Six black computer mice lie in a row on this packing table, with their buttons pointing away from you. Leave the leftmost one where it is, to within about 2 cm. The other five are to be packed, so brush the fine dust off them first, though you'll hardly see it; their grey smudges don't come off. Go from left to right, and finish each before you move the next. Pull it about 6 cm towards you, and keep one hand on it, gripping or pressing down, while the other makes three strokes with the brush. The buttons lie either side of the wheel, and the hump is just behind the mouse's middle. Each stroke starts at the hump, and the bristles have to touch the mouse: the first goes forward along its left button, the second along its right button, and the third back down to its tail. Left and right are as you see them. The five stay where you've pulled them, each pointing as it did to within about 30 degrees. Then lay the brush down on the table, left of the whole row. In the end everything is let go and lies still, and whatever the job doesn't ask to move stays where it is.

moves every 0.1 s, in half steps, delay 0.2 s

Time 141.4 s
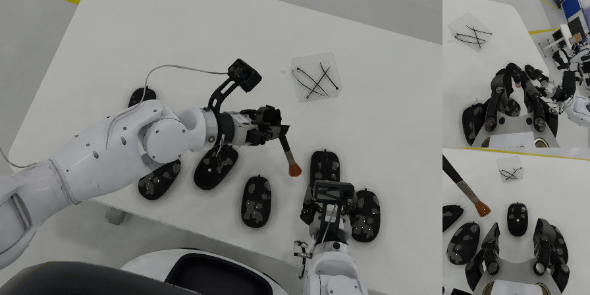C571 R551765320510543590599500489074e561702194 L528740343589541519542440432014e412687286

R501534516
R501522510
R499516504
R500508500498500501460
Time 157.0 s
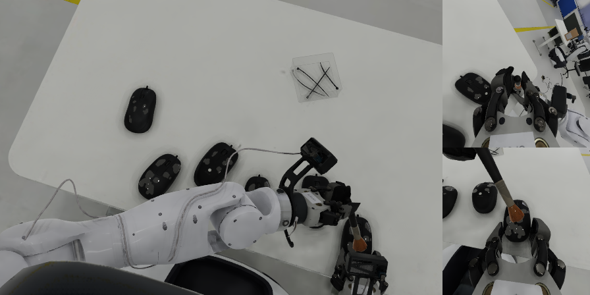C571 R566774289514543589599500485057e566694174 L560747307590540516539439431014e431695274

R499504498 L489530569501494504490
R499504498 L493538568501496504490
R499504498 L497502528500498506490
R499504498 L498466488500498506490
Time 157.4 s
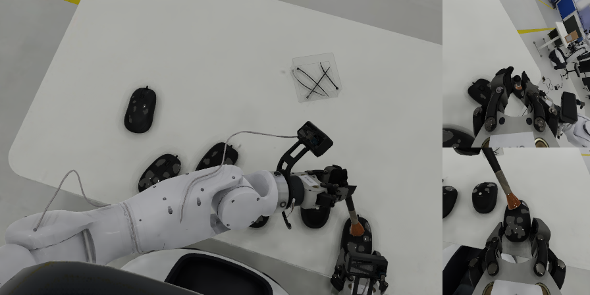C571 R566774289514543589599500485057e566694174 L559749316591539517539438432014e435693276

R499504498 L509458446499504498490
R499504498 L518472429499506496490
R499504498 L516488423
R499504498 L511492450
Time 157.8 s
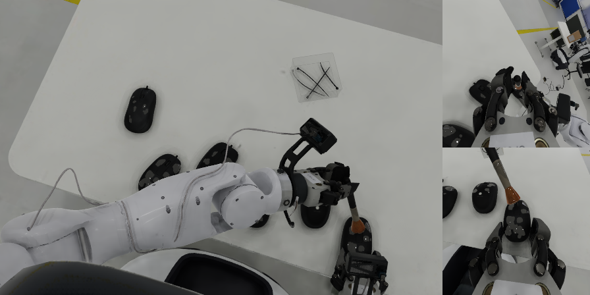C571 R566774289514543589599500485057e566694174 L560746314590541518541440432014e433693276

R499504498 L505508477
R499504498 L499526496
R499504498 L507522508
R499504498 L513512521
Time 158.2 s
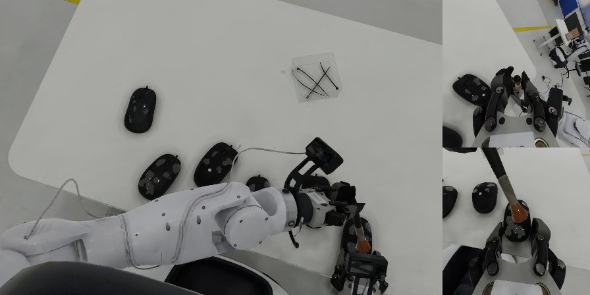C571 R566774289514543589599500485057e566694174 L562745307590540517540439431014e432695274

R499504498 L514514542
R499504498 L516520554501496504490
R499504498 L512526561501494504490
R499504498 L509530558499496504490
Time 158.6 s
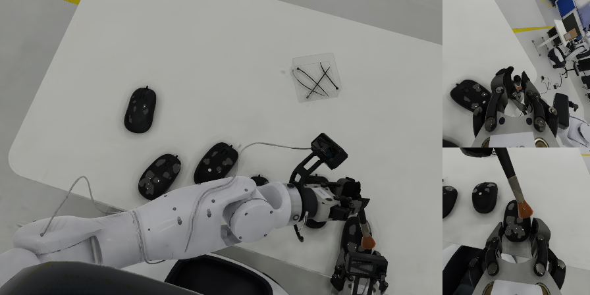C571 R566774289514543589599500485057e566694174 L565748311591539516538438431014e438693275

R499504498 L492500528500498506490
R499504498 L475466496
R499504498 L471464457499502498490
R499504498 L474476435499504496490
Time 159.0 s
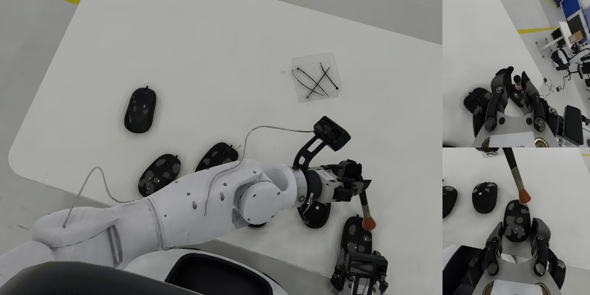C571 R566774289514543589599500485057e566694174 L566749318589542518542440432014e443691276

R499504498 L473490433
R499504498 L486508458
R499504498 L496526482
R499504498 L497520484499502498490
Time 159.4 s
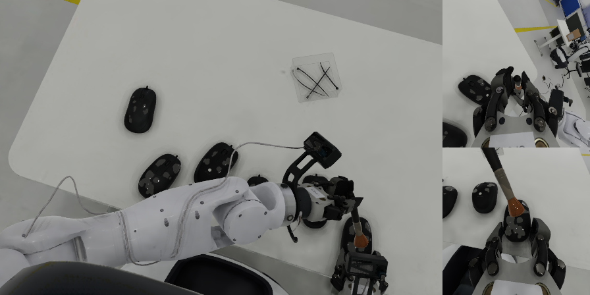C571 R566774289514543589599500485057e566694174 L561745308590541517541439432014e432695274

R499504498 L495508472
R499504498 L490512459
R499504498 L489518453496502501490
R499504498 L488524458
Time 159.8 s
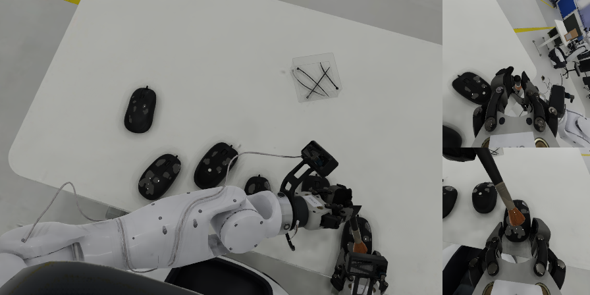C571 R566774289514543589599500485057e566694174 L560747305591539517539439431014e431696272

R499504498 L489526466
R499504498 L494486489
R499504498 L499444509
R499504498 L506444513
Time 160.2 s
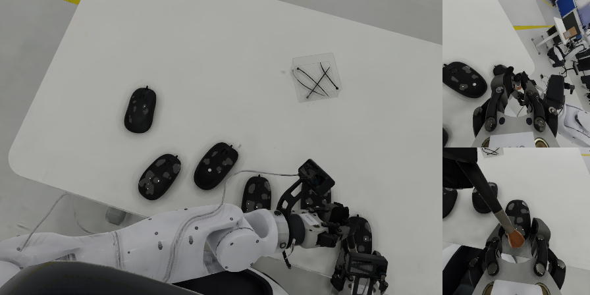C571 R566774289514543589599500485057e566694174 L558750297590540515539438432014e428698270

R499504498 L504472507
R499504498
R499504498
R499504498 L502496499
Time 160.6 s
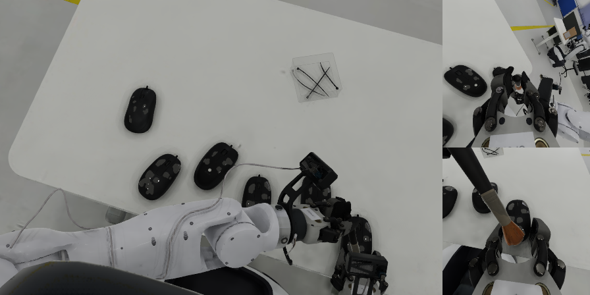C571 R566774289514543589599500485057e566694174 L558743299590540516539438432014e426697271

R499504498
R499504498
R499504498
R499504498
R499504498
R499504498
R499504498
R499504498
R499504498 L492494507490490495490
R499504498 L482488515480478490490
R499504498498500501524 L459488522468466487490
R499502498498500501524 L444488527463458485490
R499470490498500501520 L429492534461456484490
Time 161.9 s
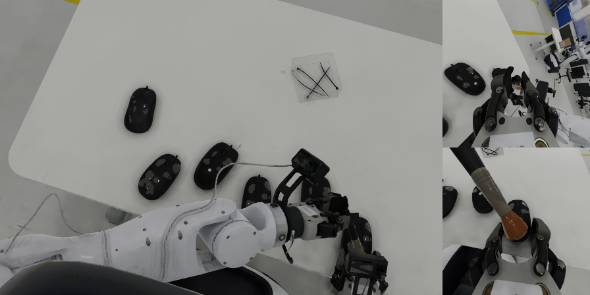C571 R566774289514543589599500485058e567694174 L556740301590538521543430443014e424699267

R498432488502500499505 L419496535461458484490
R499428490 L405500544461458484490
R499444492 L399502546461456484490
R503440491 L388508550461456485490
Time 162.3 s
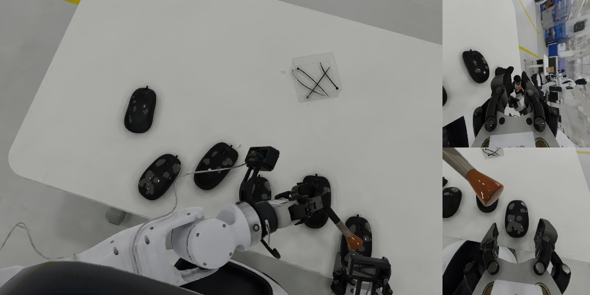C571 R565769286514545588599500485080e569690170 L542737309585535538545413480014e415702256

R509430489 L384510549461456484490
R515430489 L375514556463456483490
R519436487 L373516555463456485490
R516452491 L367522557461456485490
